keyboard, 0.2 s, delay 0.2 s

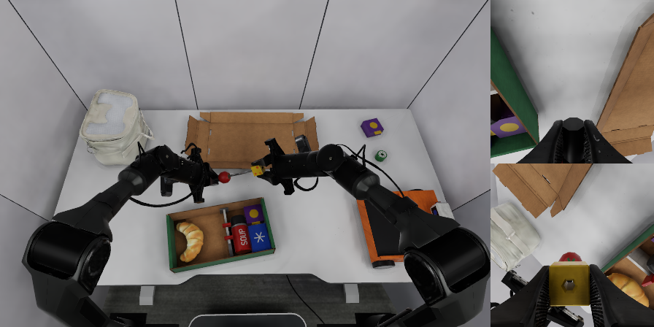R 40 679 363, -67 68 30, 36 65 -67, 27. L -88 744 362, 47 85 22, -11 -19 98, 15. Camera 856, 0 87 49, 100 0 0

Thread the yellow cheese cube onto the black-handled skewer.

R> a1 f1 x5 L> x15
